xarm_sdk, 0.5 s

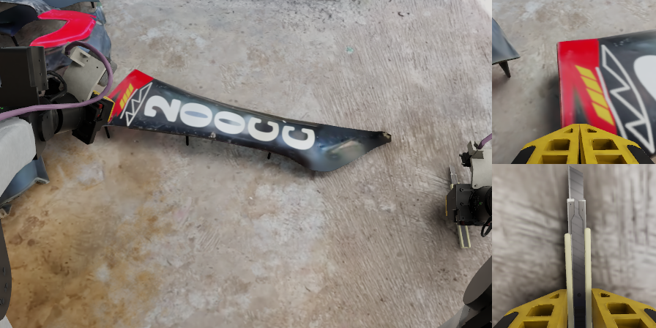R 307 -447 13, 30 -2 -95, -5 -100 0, 15. L 472 169 83, 57 -47 -68, -59 -81 6, 0. Camera 4 11 856, 42 -9 -91, -4 -100 8
right.set_servo_cartesian([306.6, -447.4, 13.0, 179.9, -17.8, -2.7])
right.set_gripper_position(139)
left.set_servo_cartesian([472.3, 169.1, 82.6, 174.9, -47.3, -32.2])
left.set_gripper_position(0)

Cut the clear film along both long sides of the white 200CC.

right.set_servo_cartesian([305.2, -440.0, 74.7, 180.1, -17.7, -3.3])
right.set_gripper_position(0)
left.set_servo_cartesian([458.4, 174.2, 58.4, 173.5, -41.9, -29.7])
